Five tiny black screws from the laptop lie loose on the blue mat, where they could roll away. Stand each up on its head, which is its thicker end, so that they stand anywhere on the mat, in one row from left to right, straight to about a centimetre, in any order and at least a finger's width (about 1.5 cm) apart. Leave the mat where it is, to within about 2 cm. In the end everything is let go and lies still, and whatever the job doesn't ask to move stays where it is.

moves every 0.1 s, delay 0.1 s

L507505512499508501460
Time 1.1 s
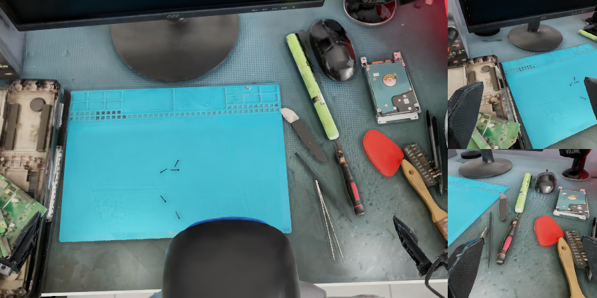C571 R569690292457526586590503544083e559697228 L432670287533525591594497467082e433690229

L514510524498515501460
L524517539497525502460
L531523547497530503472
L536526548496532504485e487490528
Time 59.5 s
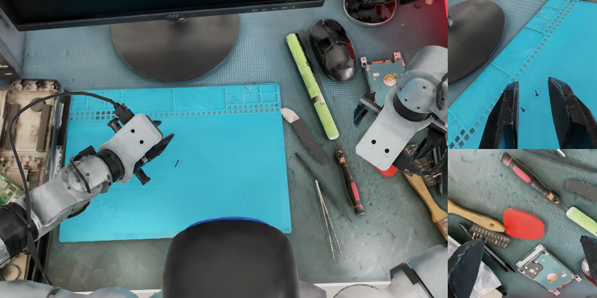C571 R559688315495600492421501562082e575641276 L478701324558546567567520429022e424658262

L504508466491475487500
L501517471489481494500
L499520476489486497500e499512495
L499517483492492499500e499511496
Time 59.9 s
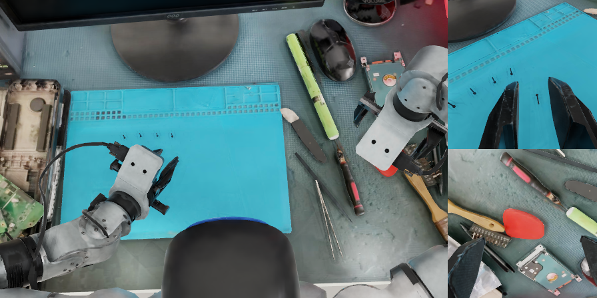C571 R559688315495600492421501562082e575641276 L479704314543545578586504450022e423660258

L500508489496495500500
L501498497
L502500496
L502500496
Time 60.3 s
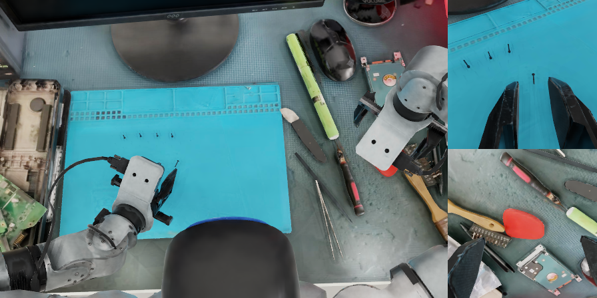C571 R559688315495600492421501562082e575641276 L478708311538549578590501456022e423663258

L502501496
L502501496
L502500496
L501500496
L501501496
L501501496
L502501496
L502500497
L502500497
L501501497
L501500497
L503503499
L505505501
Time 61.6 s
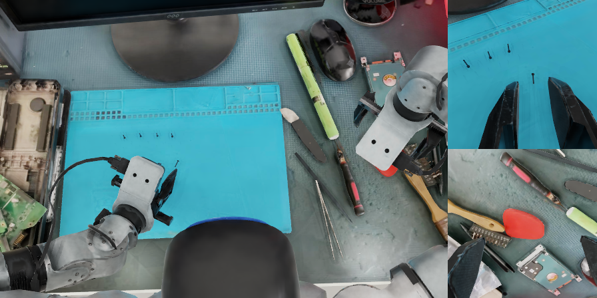C571 R559688315495600492421501562082e575641276 L479708311538549578590501456022e423663258

L506510504
L505512505
L504514505
L503514503
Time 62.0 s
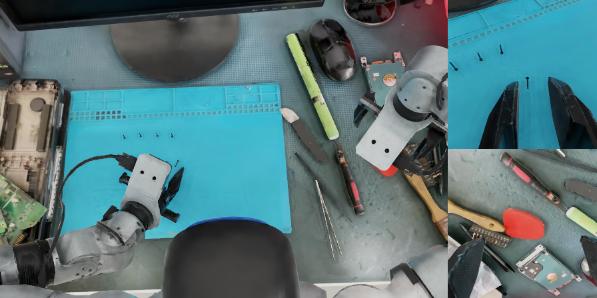C571 R559688315495600492421501562082e575641276 L481710313539549578590499456022e424667261

L501514501
L500513499
L500510498
L501507497
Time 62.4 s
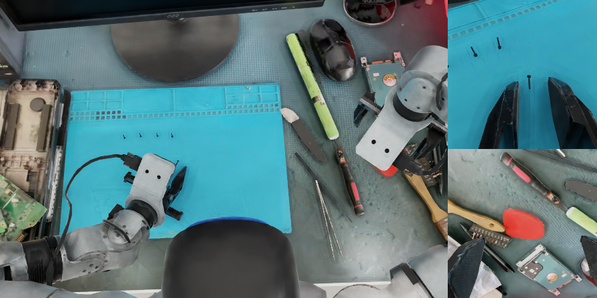C571 R559688315495600492421501562082e575641276 L482714314538549578590500456022e425670263

L500507495499501501478
L499506495498501501478
L500506494497501501490
L500506494497501501500
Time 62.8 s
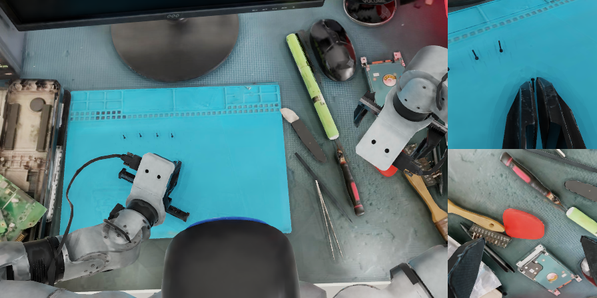C571 R559688315495600492421501562082e575641276 L482714315538547579590500457002e425671263

L500506494497501501500
L500506494498502502500
L500500494498502502500
L500494494497501501500
L504480503502507500500
L510466514509514497500
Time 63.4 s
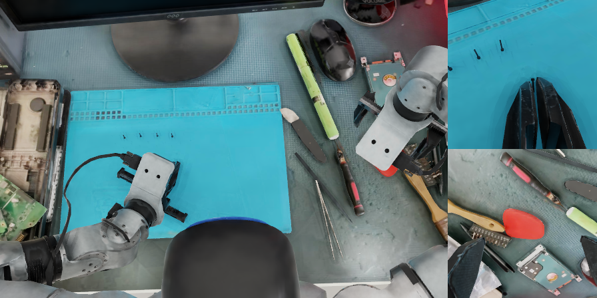C571 R559688315495600492421501562082e575641276 L481713315538549578589502455002e425669263

L510469523511523503500
L508480527510527510500
L503493525506527519500
L499501522504526525500
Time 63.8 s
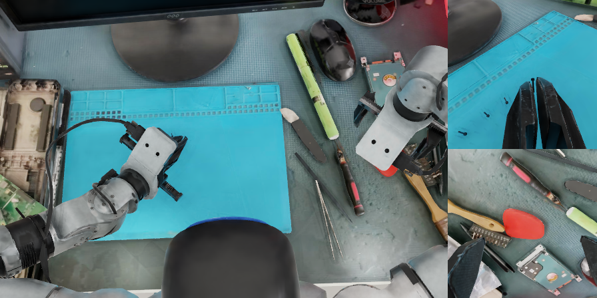C571 R559688315495600492421501562082e575641276 L485703323556542571575511434002e425664265

L497503518499523529500
L495502516497521531500e510494523
L495501513494517532500e514492526
L495499513494515533500
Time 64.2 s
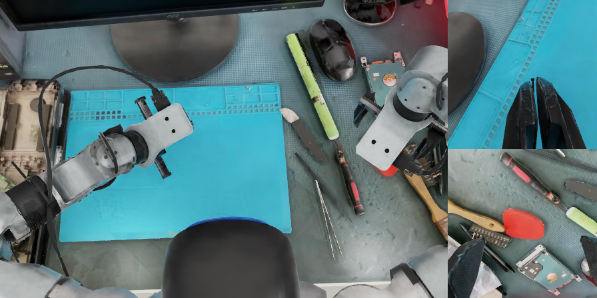C571 R559688315495600492421501562082e575641276 L487704329560561552544530415002e429660273

L495495512494512534500
L494498509492510535500
L493499505491507537500
L493497504492506537500
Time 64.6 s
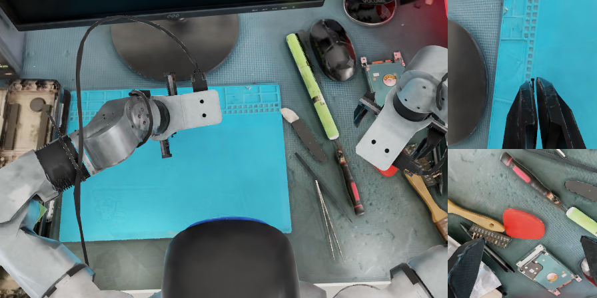C571 R559688315495600492421501562082e575641276 L490701331541583538512536407002e439654284

L493497502493505537500
L493496501494504537500
L492496501495504537500
L491497500496505536500e549487508
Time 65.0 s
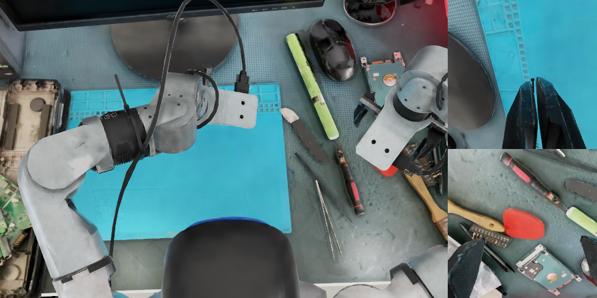C571 R559688315495600492421501562082e575641276 L492700330505596528486528405002e456645292

L487500500497506536500e542494504
L485501500497508535500
L481503502498509531500
L478506503498510527500
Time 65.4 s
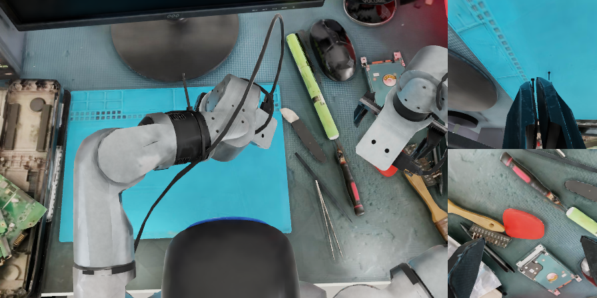C571 R559688315495600492421501562082e575641276 L491702328469592524466512407002e472643293

L479507505499508521500
L482507505500507516500
L485504506501504511500
L487502505501502508500
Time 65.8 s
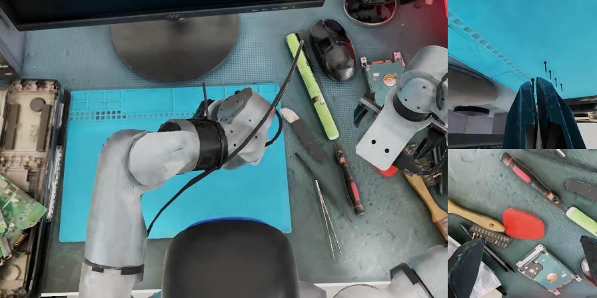C571 R559688315495600492421501562082e575641276 L487705327453584525454501411002e478644293

L491500505501501505500
L493498505502500503500
L494496506503499502500
L494495506503499502500
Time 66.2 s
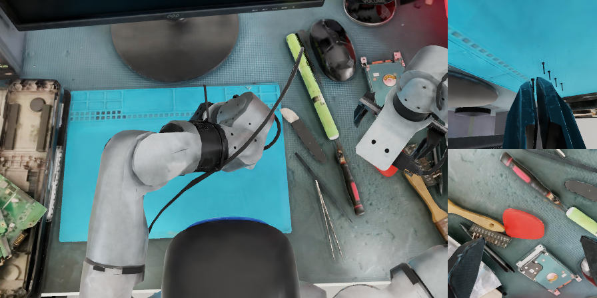C571 R559688315495600492421501562082e575641276 L486707327450583525452498413001e478645294

L494495506503499502500
L494495506503499502500
L494495506503499502500
L494495506503499502500
L495496505502499502500
L497497503
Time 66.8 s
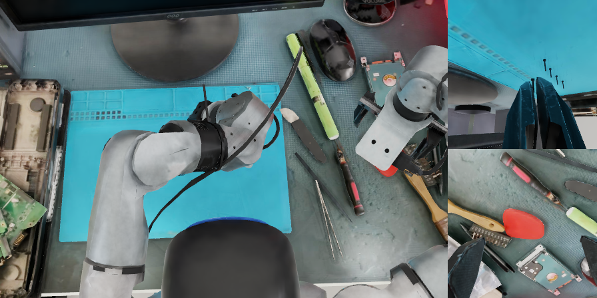C571 R559688315495600492421501562082e575641276 L485706328449582526452498412001e478645294

L498498502
hold
hold
L500499501
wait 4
L501502499
L503506498
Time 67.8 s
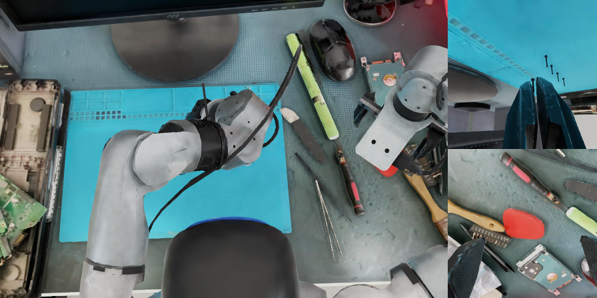C571 R559688315495600492421501562082e575641276 L484706328448581527452499412001e478646294

L504511497
L504515496
L502515498
L501514499
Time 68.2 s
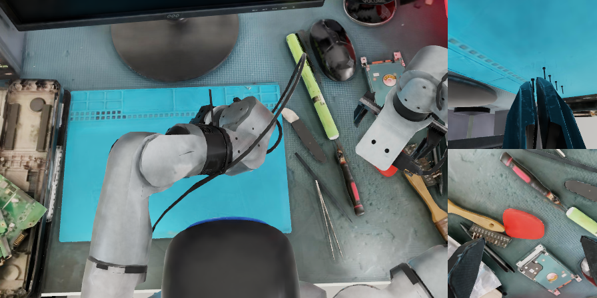C571 R559688315495600492421501562082e575641276 L486710327448581526452498412001e480648294

L499512501
L499510501
L499507501
L500505500
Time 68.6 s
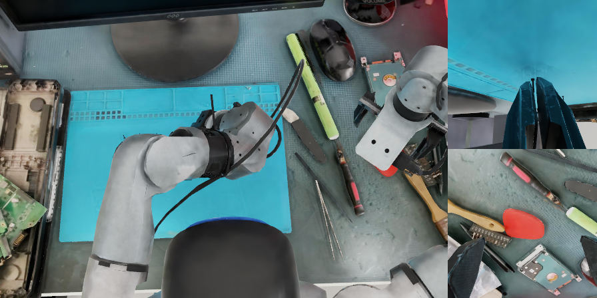C571 R559688315495600492421501562082e575641276 L486713327448581526453498412001e480651294

L500503500500500500517
L500502500500500500517
L500502500500500500512
L500502499
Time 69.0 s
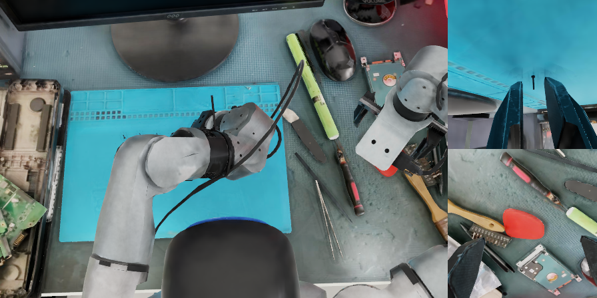C571 R559688315495600492421501562082e575641276 L486714327448581527453499412016e480651294

L500502499
L499502499
L499502499
L499497499
L499493499
L500485499
L501479498
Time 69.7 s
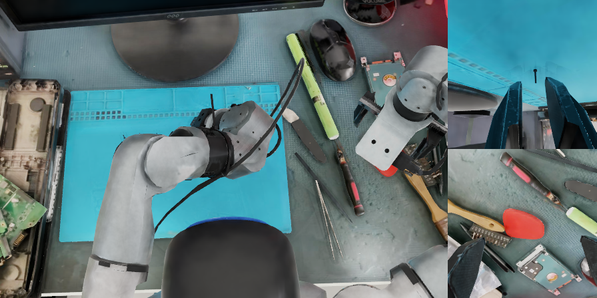C571 R559688315495600492421501562082e575641276 L485712328448581528453500412016e479649294

L492474497497496492540
L483472496494491485540
L469473494492486476540
L466475493492485471533
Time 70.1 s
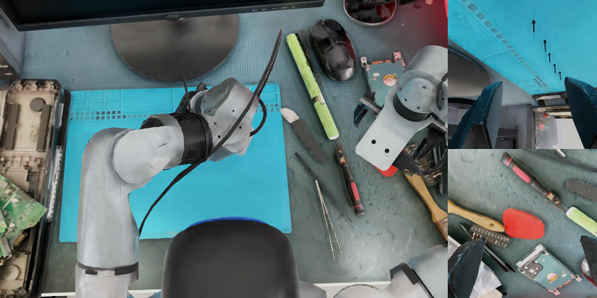C571 R559688315495600492421501562082e575641276 L480701329454586522461503408055e470642292

L463481489493484467521
L467486486494486466508
L469490480495486465500
L470492477496487464500
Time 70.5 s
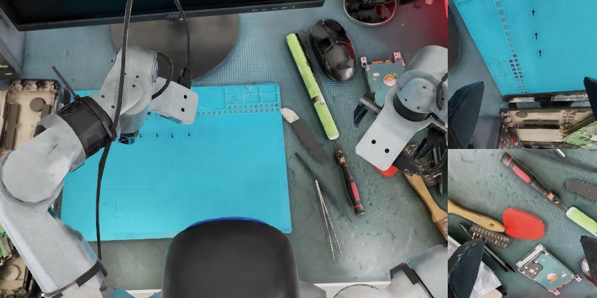C571 R559688315495600492421501562082e575641276 L462694327485598509486507401081e447638284

L472491473498487464500
L474489471499487464500
L479488472500488468500
L483488475501490471500
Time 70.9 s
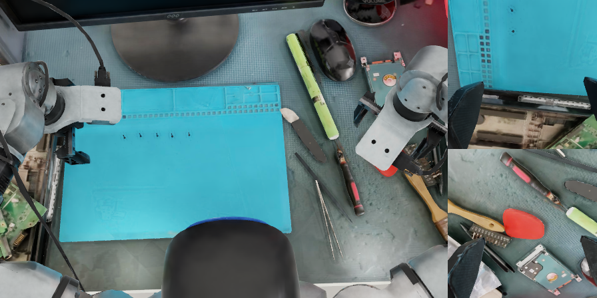C571 R559688315495600492421501562082e575641276 L448692317523597506511504401081e430643269

L490489481501493478500
L495490487502496483500
L501492494502499490500
L505495498501501494500
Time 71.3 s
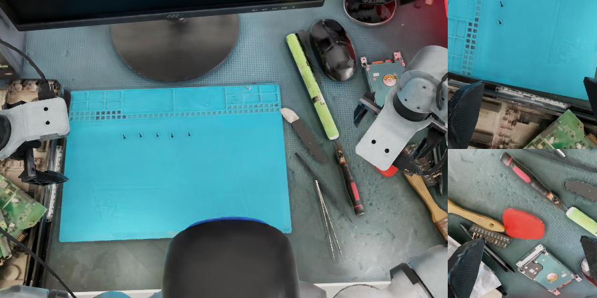C571 R559688315495600492421501562082e575641276 L441689310544589510523500403082e426646259

L507497501501502497500
L506497502501501497500
L506497502501501497500
L506497501501501497500
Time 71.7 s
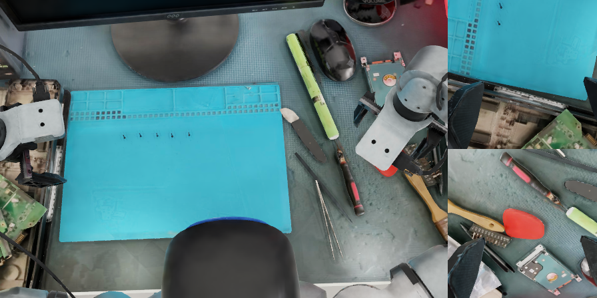C571 R559688315495600492421501562082e575641276 L441689310545589510523499403082e425646258

L507497501501501497500
L507497501501501497500
L507497501501502497500
L507497501501502498500
L507497501501502498500
L506498501
L506497502
L506497502
L506497502
L506497501
L506497501
L505498501
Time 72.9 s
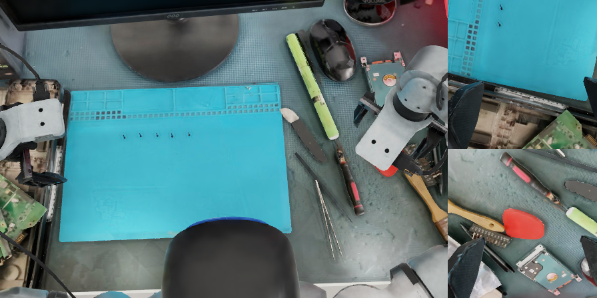C571 R559688315495600492421501562082e575641276 L441688310546588510523500403082e425646258

L505499500
L505499500
L505498500
L505498501
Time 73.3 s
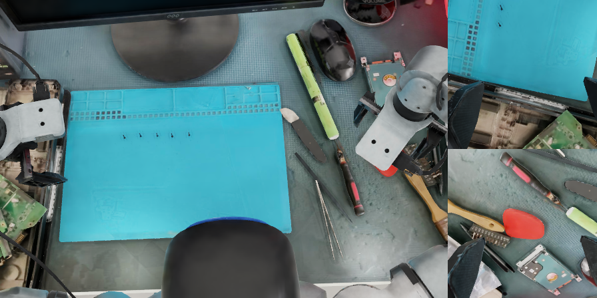C571 R559688315495600492421501562082e575641276 L441688310546588510523500403082e425646258

L505498501
L505498501
